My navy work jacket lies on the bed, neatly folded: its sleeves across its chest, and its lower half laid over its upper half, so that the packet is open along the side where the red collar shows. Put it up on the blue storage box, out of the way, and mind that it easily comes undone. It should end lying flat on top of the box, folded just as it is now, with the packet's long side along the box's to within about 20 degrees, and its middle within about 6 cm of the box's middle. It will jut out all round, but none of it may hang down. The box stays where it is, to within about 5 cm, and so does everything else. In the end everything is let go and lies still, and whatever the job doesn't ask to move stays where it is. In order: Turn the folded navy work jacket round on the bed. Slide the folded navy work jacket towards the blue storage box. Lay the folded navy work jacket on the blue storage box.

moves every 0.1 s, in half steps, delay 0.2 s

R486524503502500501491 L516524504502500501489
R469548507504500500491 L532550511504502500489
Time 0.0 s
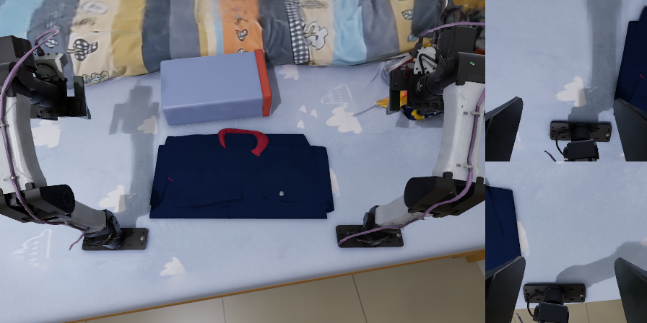C564 R606671373503588547600498497087 L381669370497587549600502503087

R458562509506500500495 L544566514507500499493
R468532511515502500500 L534536516513498501500
R473522519522506498491 L531526524519496501489
R470528520523508496491 L534532527521494502489
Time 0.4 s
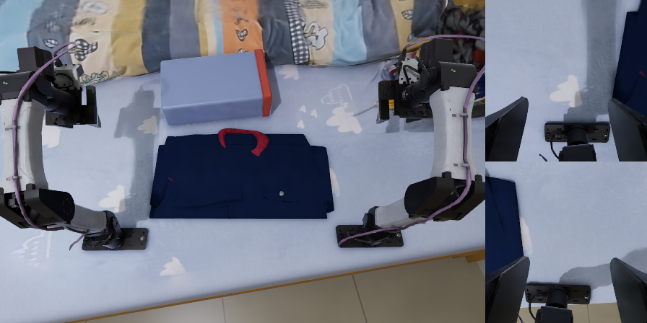C564 R601682373500591542600500500079 L387680370500590544600501500077

R460544518520506497495 L542550524519496501493
R473530519518506499500 L530532521517494500500
R475528524520508499491 L530528527520494499489
R472532527520510499491 L533532531520494499489
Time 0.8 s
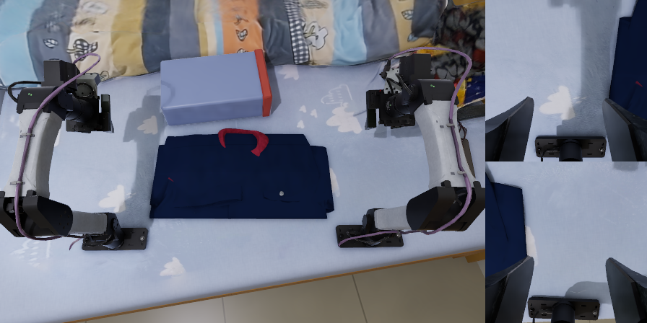C564 R595691373500589546600499501070 L393690371500588547600501499066

R461544523520508499495 L543548526518496499493
R470528520518508499500 L531532524517496500500
R473526524520508499492 L532532528518494499489
R470528527523508501491 L535532531520494497489
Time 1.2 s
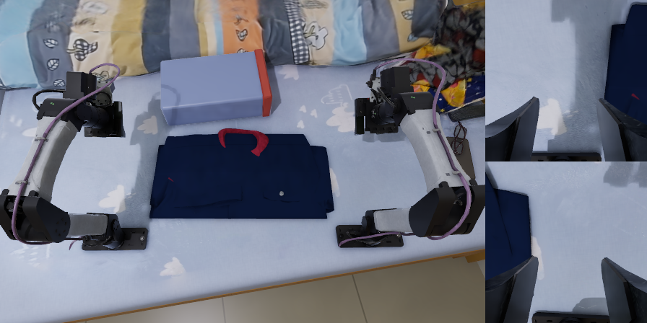C564 R589700374501588548600499501062 L399700373500587549600501498055

R462544524521508502494 L544548529520494497493
R472528521519508501500 L533532524518494499500
R472524527521508502491 L533530531518494499489
R468530530521508502491 L535532536520494497489
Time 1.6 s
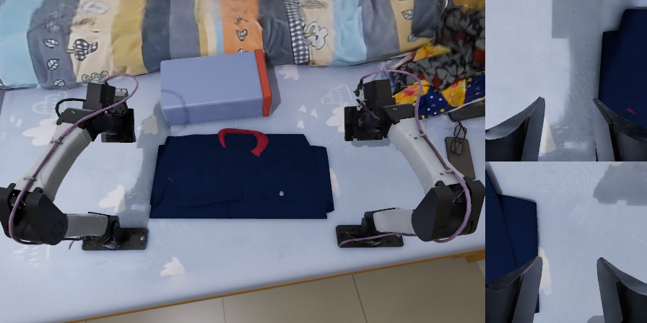C564 R583710375501586551600498502053 L405710375500586551600502497044

R461544527519508501495 L543548533518496499493
R469534524517508500500 L534544527513496499500
R474530528516508502491 L529536529513494499489
R478526528514510502491 L525528529514494497489
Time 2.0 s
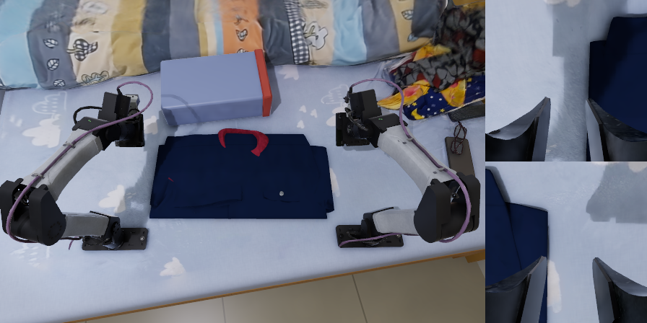C564 R578717376500584555600498502045 L411717377500583556600502497033

R479526524513508501495 L526526526512494498493
R481524520511508500500 L521524522510494497500
R486518518511508500500 L518518518509494499500
R489514517511506500500 L515516517509496499500
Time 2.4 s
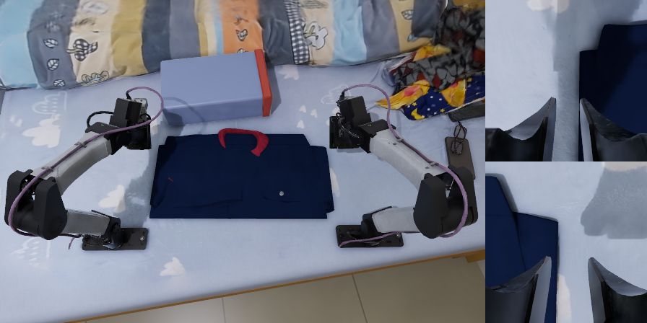C564 R574723378501582558600498501036 L415723379500581558600502497023

R492512514508506501500 L514514514507496499500
R493510512506506500500 L512514513505496498500
R491512511506506500500 L511514511504496500500
R490512509506504500500 L511514509
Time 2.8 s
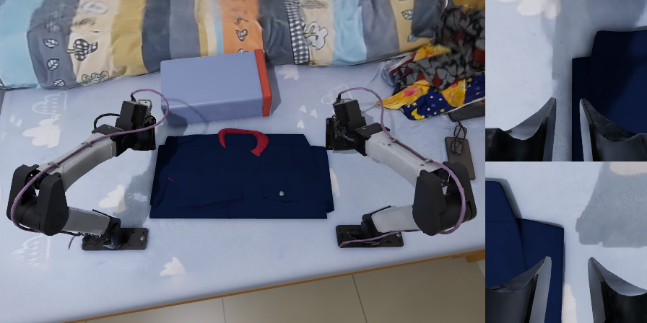C564 R572726379501580560600499500036 L417726381501580560600501498022

R493510508504504500500 L509512506
R497506507504506500500 L504506506
R499502508504506500500 L502502505
R501500507504506500500 L502502505
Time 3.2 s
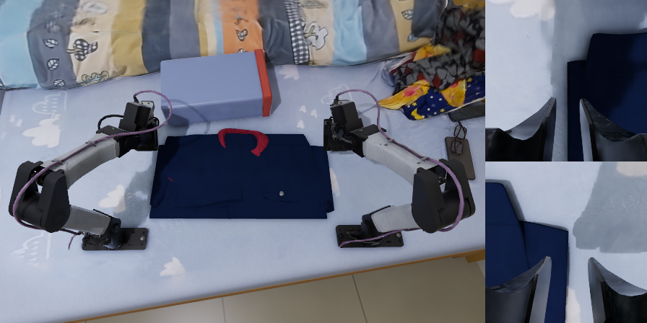C564 R570727380501580560600499500036 L419728381501580560600501498022

R502500505503504499500 L500502504
R501502503 L501502503
hold
hold
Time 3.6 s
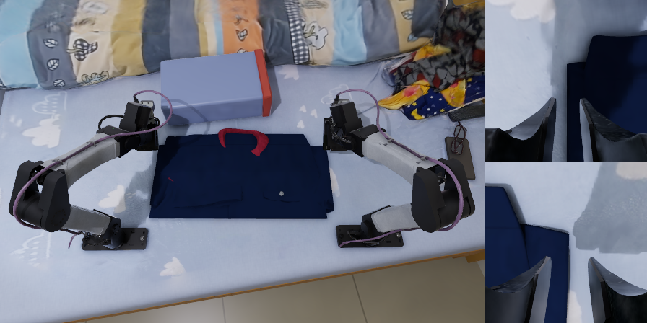C564 R570727380501579561600499499036 L419728382500579561600501498022

hold
hold
hold
hold
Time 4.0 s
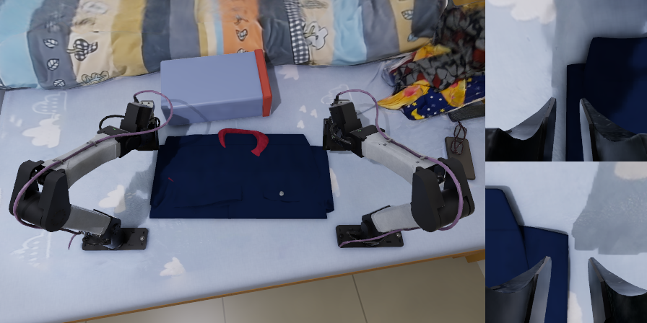C564 R570727380502579562600499498036 L419728382500579562600501499022

R497522501 L499522502
R497542503 L501544503
R495554502 L499556502
R495548507 L501548507
R492524514507500503500 L503522514508500497500
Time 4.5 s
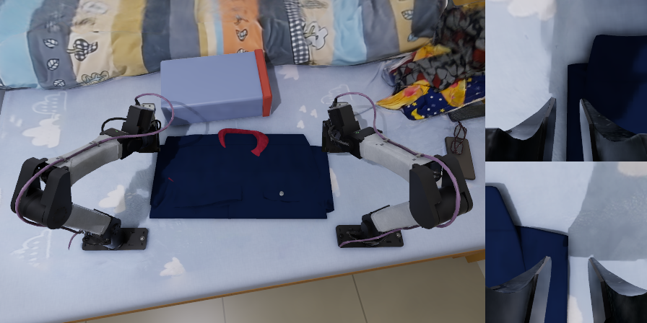C564 R571734379503580560600498498036 L418735381499580559600502499022

R493514517509500504500 L506514517508500497500
R494512515507500503500 L505512515508502497500
R495514511 L504512512
R497516507 L502516505
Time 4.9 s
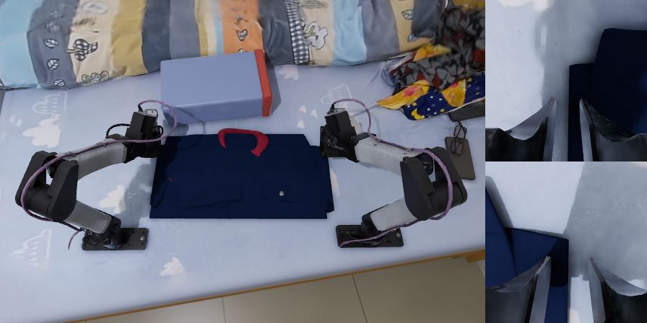C564 R570738380502579561600498498036 L419739382499579561600502499022

R497522503 L500522500
R498528499 L499528497
R498534495 L499534493494502500500
R499540491 L498540488493502501500
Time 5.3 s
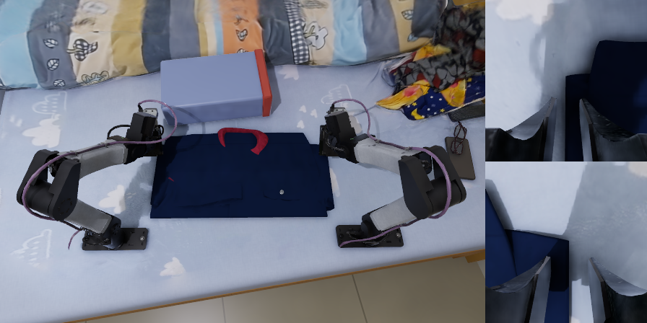C564 R570738382503577564600499497036 L419739384499577564600501500022

R500542485492498499500 L498540484491504501500
R499542480489498500500 L497540480488504502500
R500542474486496498500 L497540475484504502500
R501542470483496500500 L497540475484504502500
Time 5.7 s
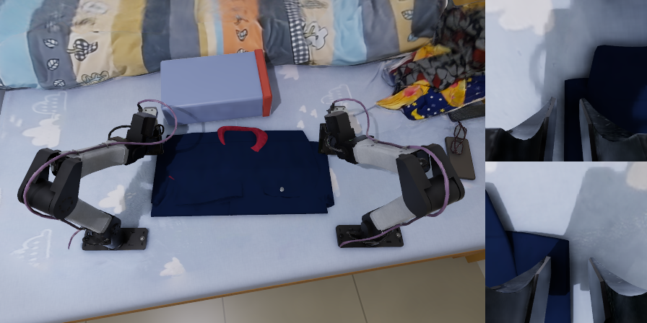C564 R570738385503573568600499496036 L419739386499574568600501501022

R500542468483496500500 L498540473484504502500
R500542468481496499500 L496540472482504501500
R500542468481496499500 L497540471482504501500
R500542468481496499500 L497540471482504501500
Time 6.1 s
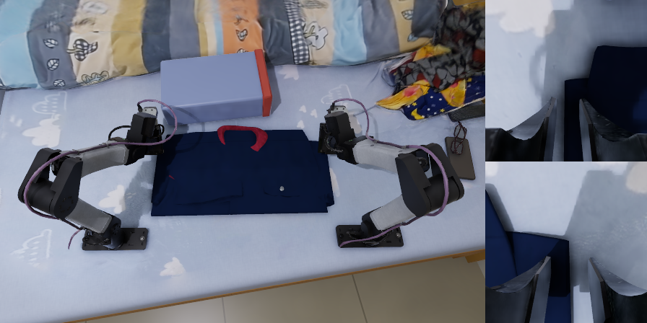C564 R570738385503573568600500496036 L419740386499573568600501501022

R500542468481496499500 L497540471482504501500
R500540468481496499500 L497540471482504501500
R500540468481496499500 L497540471482504501500
R500540468481496499500 L497540471482504501500
R500540468481496499500 L497540471482504501500
R500540468481496499500 L497540471482504501500
R500542468481496499500 L497540471482504501500
R500540468481496499500 L497540471482504501500
R500500500500500500500 L500500500500500500500
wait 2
L501502498
L501502498
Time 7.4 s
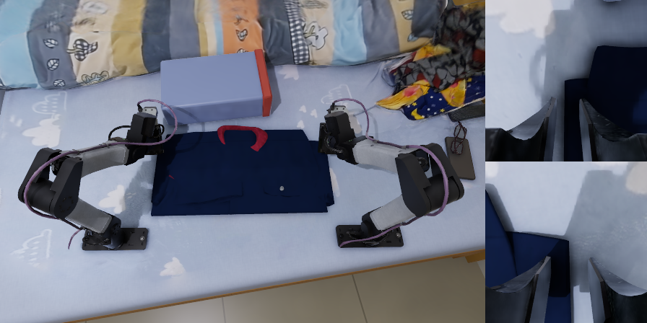C564 R570738385503573569600499496036 L419739386498573568600501502022

hold
R500508496 L502508496
R500512494 L502512494
R500512494 L502512494
R500512494 L500512494
R499512491496500500464 L501512492496502498479
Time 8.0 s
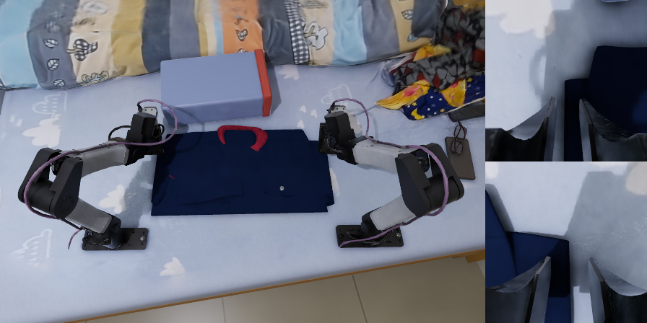C564 R570738386503572569600500496036 L419739387498573569600501502022

R499512491496500500464 L501512492496502500479
R506514491494500498483 L495514491495500502491
R505514489494498498500 L493514491
R505514489 L493512491
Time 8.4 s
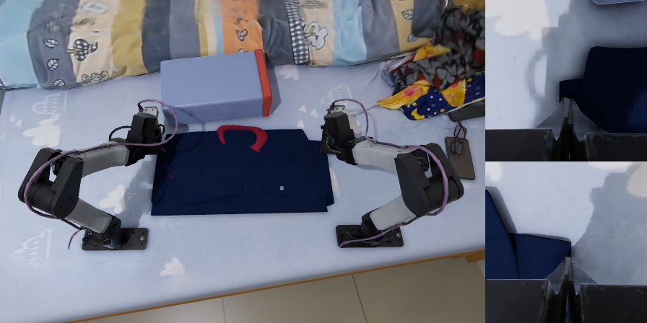C564 R569738386503571570600500496000 L420739387500572569600499501000

R505512489494498498500 L494512489
R503500488498498499500 L496500490499500502500
R503486486503498499500 L496486490506500502500
R503472486507498499500 L494472487510500502500
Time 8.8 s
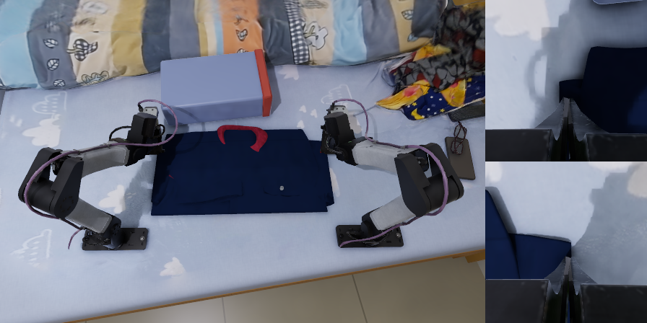C564 R569738386503571570600500496000 L420739387500572569600499501000

R503458486512498498500 L493456486514500503500
R502442490518500499500 L496440490518500503500
R503424499525500497500 L500424500523500501500
R502434505520502497500 L503428510522500500500
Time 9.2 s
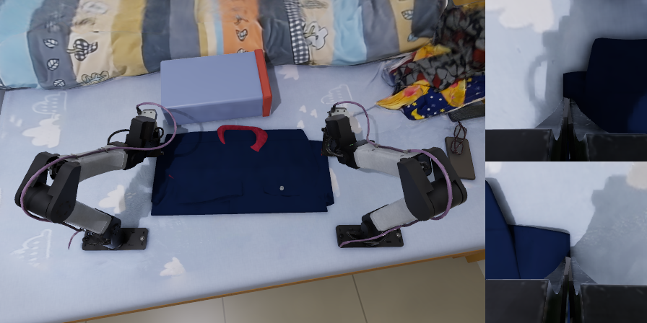C564 R569737383502570571600501496000 L419739384500571570600500501000

R503452508514502497500 L501444513517498500500
R506470507508502497500 L500462511513500501500
R504474506508500497500 L503466510511500500500
R503472508507500499500 L503464510511500500500
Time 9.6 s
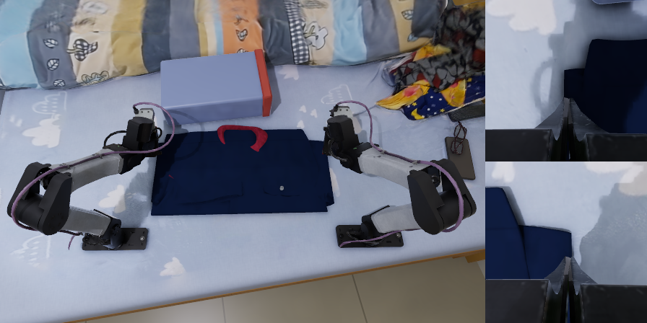C564 R569732383502565576600501496000 L419734383499567574600500501000

R503472508507500499500 L504464512511500500500
R501472507507500499500 L504466512511500500500
R501476509507500499500 L504472512509500499500
R499482508 L504480510507500499500
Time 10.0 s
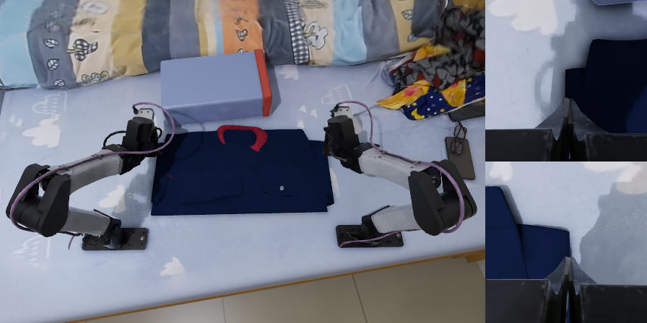C564 R570731383503565576600500496000 L419733383499566575600500502000

R497488507 L504484510
R495488507 L505488509
R494488509 L505488509
R495490507 L503490508
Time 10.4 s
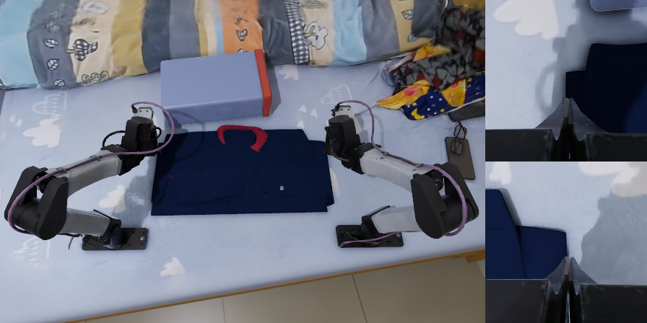C564 R570730383504564577600499496000 L419731384498564576600501502000

R496494505 L502494505
L501496503
hold
hold
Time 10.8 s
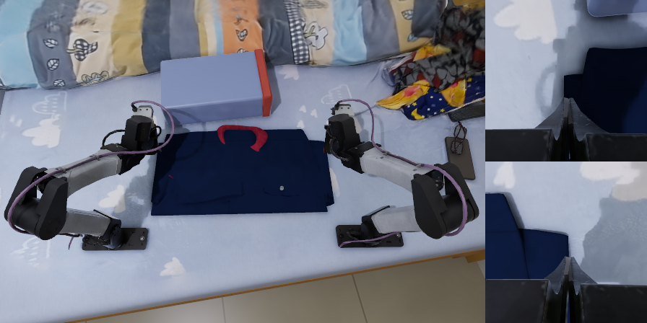C564 R570729384503563577600499496000 L419730385499564577600500502000

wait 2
R496508498487498501540 L502506501487500501540
R493514497474496500540 L504512500472500500540
R489526495461494499540 L506526496461500501540
R489550485449492499521 L506552481448502501520
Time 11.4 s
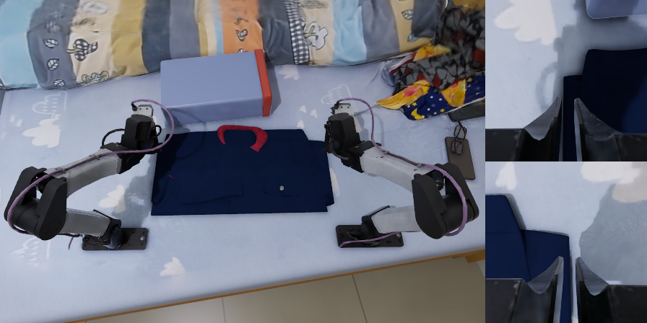C564 R569727384503564577600499496025 L420728386499564577600500501026

R496568472447492498514 L495574465445500502515
R501572466451494499500 L492576462448498501505
R503566467461496501500 L491570464460498499500
R503560471470496501500 L493564469468496498500
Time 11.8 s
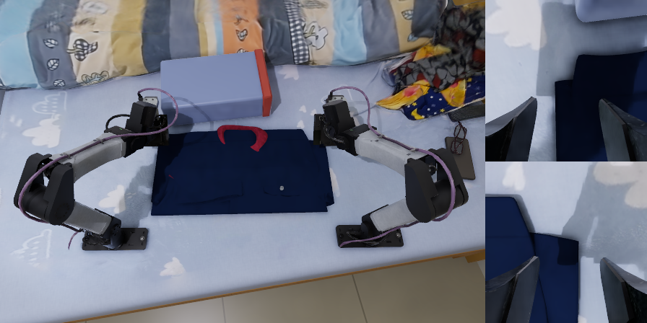C564 R567729387502575566600498499059 L422729388500574567600501499059

R503554477478498502500 L493558474475496498500
R501550481482498501500 L494554478479496498500
R502548484486500503500 L493552480482496497500
R503548486488500504500 L492550482484496498500
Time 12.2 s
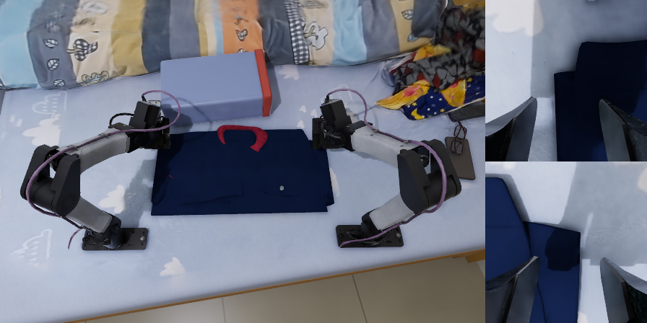C564 R567734385501581558600498501059 L422735386499581559600502498059

R503542488488500502500 L492544484486494497500
R503538488490500503500 L494544483486494497500
R503536486490500503500 L492542482486496497500
R503532488492500503500 L492542482486496498500
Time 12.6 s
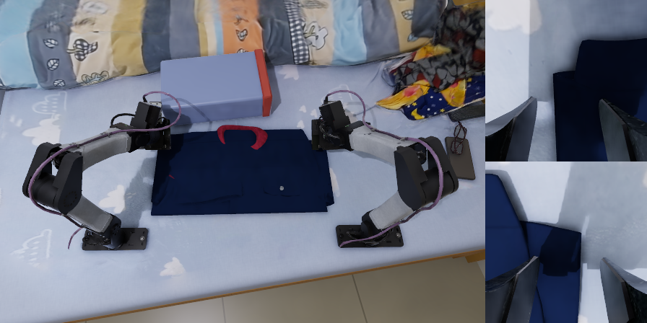C564 R567737384502583556600497501059 L422736386499582558600502499059

R503532486490500503460 L492542482486496498460
R503532486490500503460 L492542482486496498460
R504530484490500503460 L487540480487496501460
R503522486493500501480 L478536474484496507480
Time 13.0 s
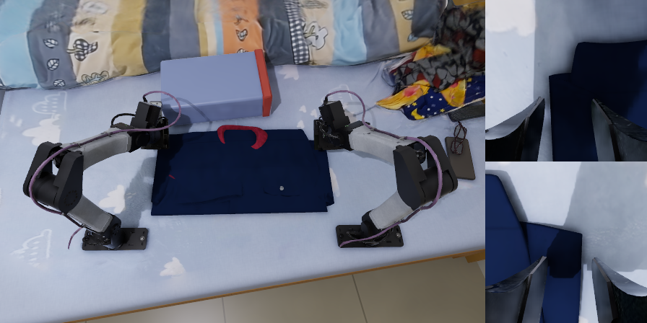C564 R566737385501583556600498501032 L423737387502581558600499499033

R502516490496500500491 L472536474485494509489
R501514487 L470536473485494511491
R501514487 L472534474485494511491
R501514487 L472534474485494511491
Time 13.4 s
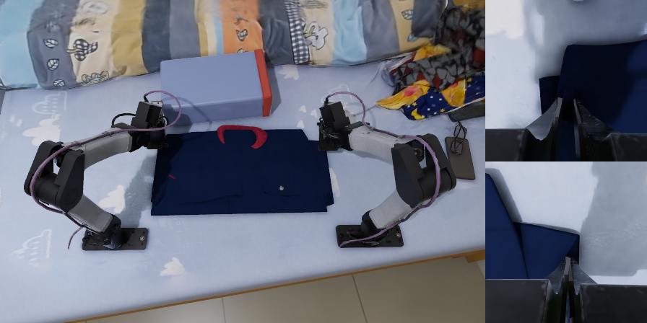C564 R567739384501583555600498500000 L425737387505581558600496498010

R501500487500498500500 L470522473491494511491
R500488485504498500500 L471508471495494511491
R500472483509498499500 L471492471500494511491
R502456484513500499500 L472478469506494511491
R502438486518500499500 L472460469513494512491
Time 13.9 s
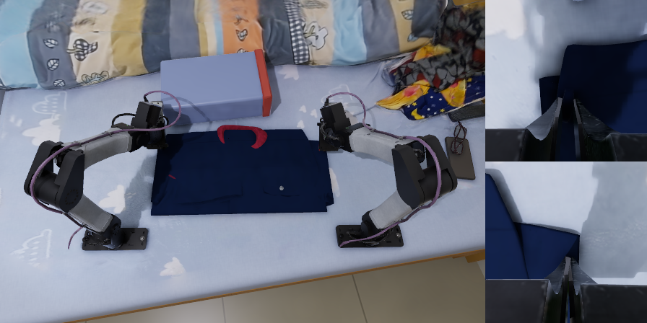C564 R567739384500582557600499501000 L425737387505581558600495498010

R501422492524500499500 L476444473517494511491
R504434495520502497500 L483450482516496509491
R509458495513504494500 L487466488510496506491
R510478496505504493500 L489486489506496507491
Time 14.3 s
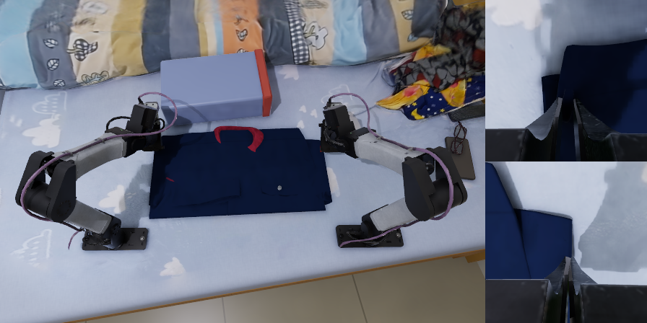C564 R566731382497577564600502503000 L422731384502577563600498500010

R511486494502504494500 L490488492504498506491
R510484496502504494500 L494484493507498505491
R510482497502504494500 L495482496507498503491
R507482499504504495500 L496482498506498502491
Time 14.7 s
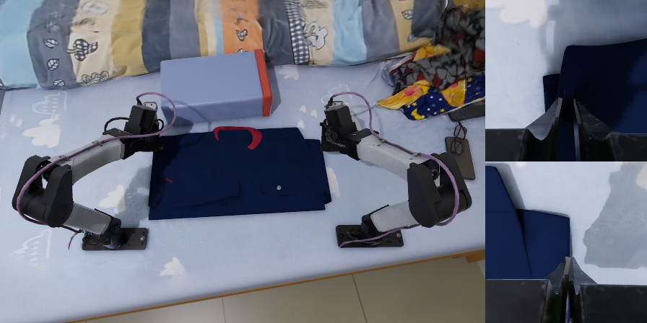C564 R566730382498576565600501502000 L421731383500578563600499500010

R504482502 L497486501
R500484504 L497492501
R500490504 L498494504
R498494506 L500494504
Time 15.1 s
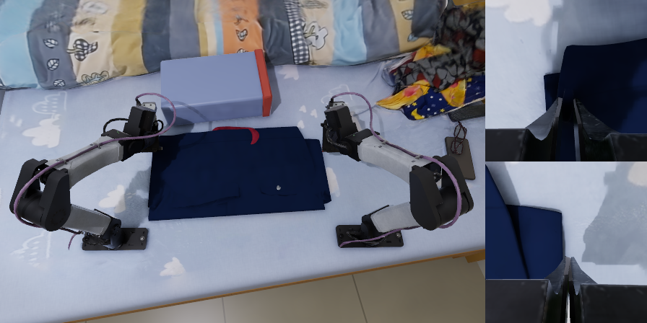C564 R568729381501576565600498501000 L420730382499577564600501501010

R496494505 L500494504
R496494505 L500496504
R496494505 L502496505
R496494505 L502496505
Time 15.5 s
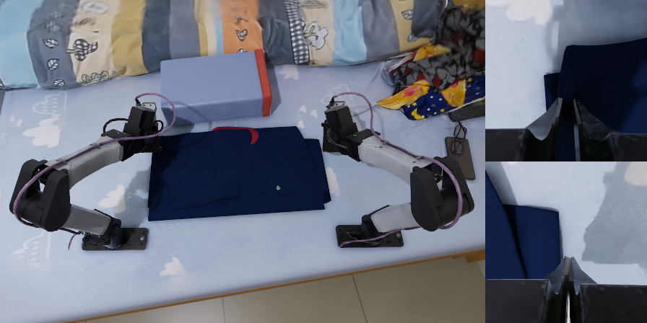C564 R568729381501576565600498500000 L420730382499577564600501501010

R496494505 L500496504
R496494505 L500496504
R498496506 L502496505
R498498504 L502496505
L502496505
L502496505
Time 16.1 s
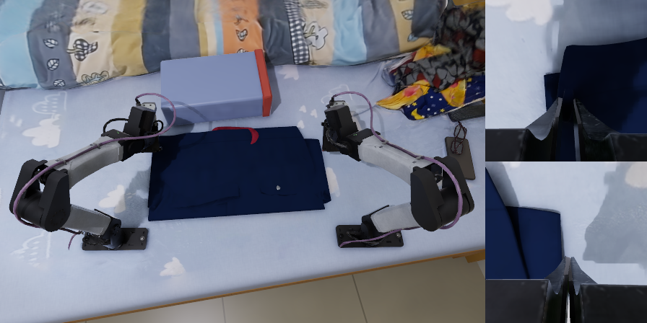C564 R568728382501575566600498500000 L420730382499577564600501501010

R486500524491498501500 L503502503
R472502547485498500500 L502508501
R462512562474496500500 L502514501
R464532552464492498500 L500522500500500500491
R469548539453490498500 L500526500
R473552534448488496500 L501530498
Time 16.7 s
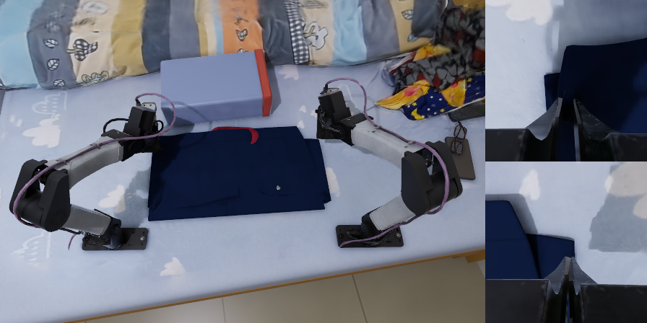C564 R562725392500577564600499501000 L420730382499577564600501501010

R485560520442484494500 L501530498
R492568503438480494500 L502530496
R506582479438478492500 L501526498
R512592466438476492500 L501526498
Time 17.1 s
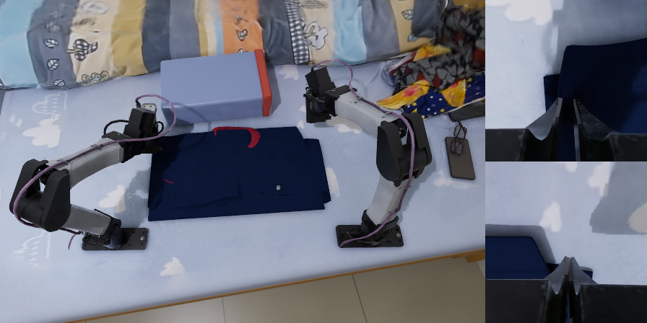C564 R555727404498587550600499505000 L420731382499576565600501501010

R514594454449480492500 L502524496
R512588455459484494500 L502524496
R512572449471488497500 L502524496
R511560451479492498500 L501522498
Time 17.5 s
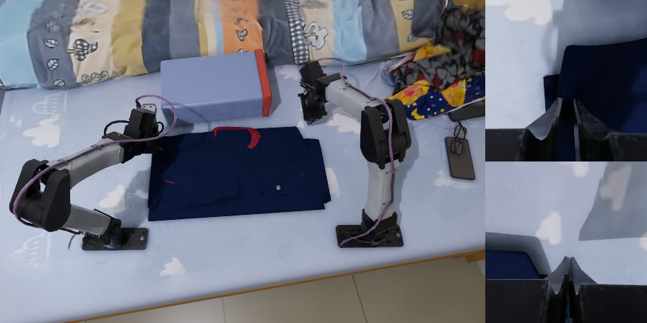C564 R555736406498595533599498513000 L420731382499576565600501501010

R512552444481494499500 L502516496
R512546438481494499500 L502510496
R509530445487494501500 L502504501496504498491
R508518449492494503500 L503504503496506498491
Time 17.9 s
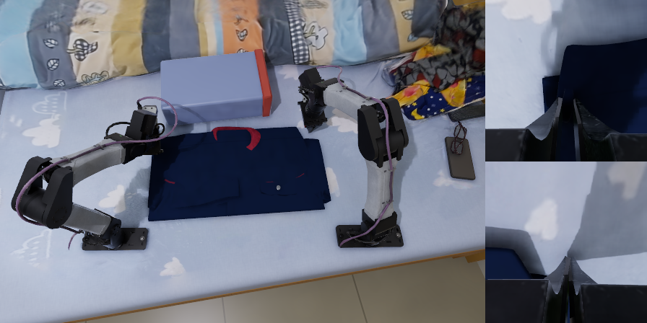C564 R557743400500597524599497516000 L420734382498576565600501501010

R512518434488492502500 L506502513496512498491
R511518425488488502500 L511500520498520499491
R510518416487486501500 L515496528499524497491
R510518401485484500500 L517490533499528497491
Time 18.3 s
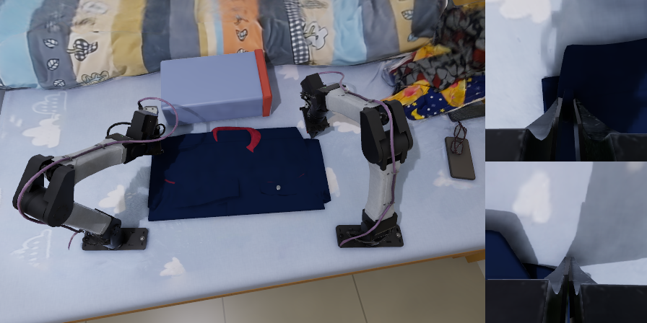C564 R558743396499597525599497516000 L420735382498577564600502500010

R508518389483482500500 L518488529499530497491
R505518381483482500500 L520488525500532496491
R504518374481482499500 L520488521500532496491
R502518373483482500500 L520488519500532496491
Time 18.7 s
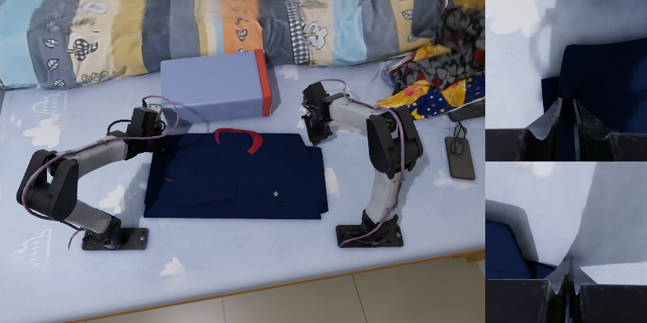C564 R559743387498597525598497521000 L421736385504577564600503491010

R504518400483486500500 L519488516500526496491
R504520400483488500500 L521488513500526496491
R503520396483488500500 L521488513498526495491
R506522401481490499500 L521488513498524495491
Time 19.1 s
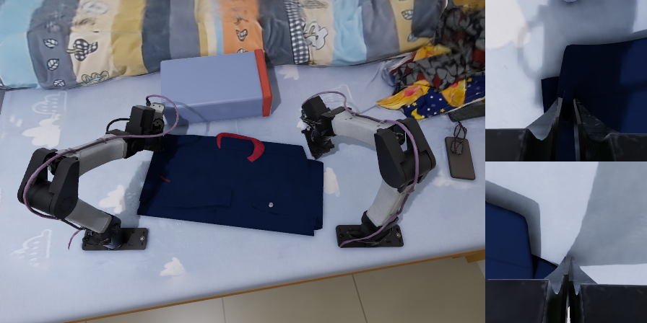C564 R559742374497597523596496528000 L423736386510577563598503480010

R504518400481492499500 L521488511498524495491
R505518407481494499500 L521488506499522493491
R506520401481494499500 L523488507499522493491
R506518416481496499500 L521490506499520493491
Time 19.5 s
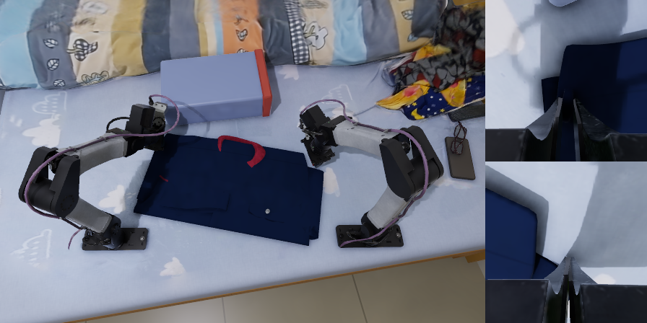C564 R558742364496597522594496533000 L424736387515577562596504473010

R507518423481498499500 L520488508499518493491
R508520428481500499500 L520488508499518493491
R509520424481498499500 L523488507499518493491
R510520427479498498500 L521488506499516493491
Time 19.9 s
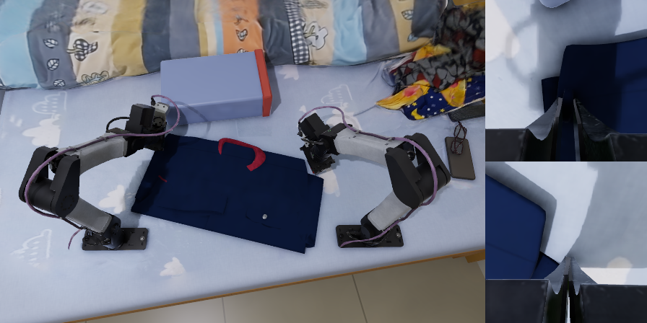C564 R557742359495597522593496536000 L424736387517577561595504469010

R511520431480500496500 L521488506497516492491
R513522432480500496500 L523488507497516490491
R513522430480500496500 L524488505497516490491
R513520430479498498500 L523490501497514492491
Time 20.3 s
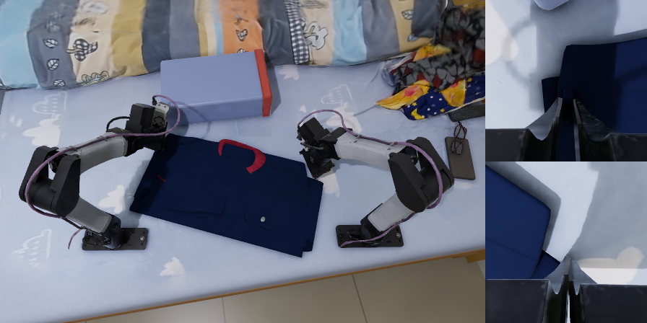C564 R556742355495597522593496537000 L425736387518577561594505466010

R514520439479500498500 L520490499497512492491
R516520444480500496500 L520492499497510492491
R515520446480500496500 L518492499497510492491
R515520446480500496500 L518492499497510492491
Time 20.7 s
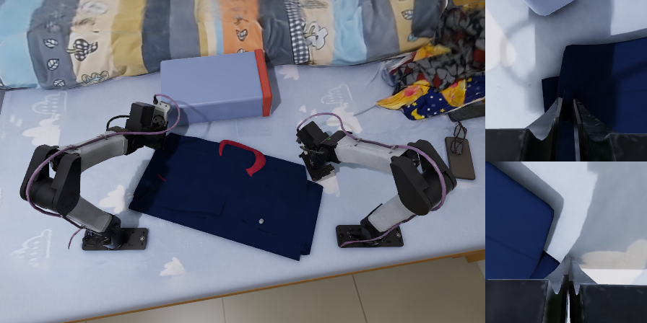C564 R556742353495597522593497537000 L425736388520577560593505464010

R517520448480500496500 L518492499497510492491
R516520450482500497500 L515496495496508494491
R512514460484500498500 L509500493497506497491
R511512468487500499500 L502504490
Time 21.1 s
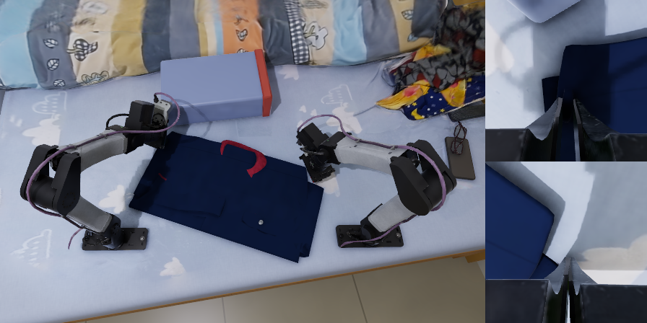C564 R556743351496598520593497537000 L427734389523576560592502461010

R509510473488500497500 L499506491
R509510478490500498500 L499506491
R510510480491500496500 L497506492
R509510482491498496500 L497506492
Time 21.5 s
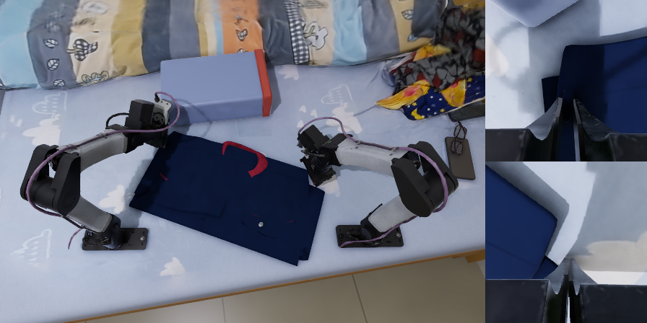C564 R557743349495598518593498537000 L428734389526576560591501459010

R509510482491498496500 L497506492
R509510482491500496500 L496506494
R509510482491498496500 L496504494
R509510482493498497500 L496504494
R509510484493500497500 L496504494
R509510484493500497500 L498504495
R509510484493500497500 L497504497
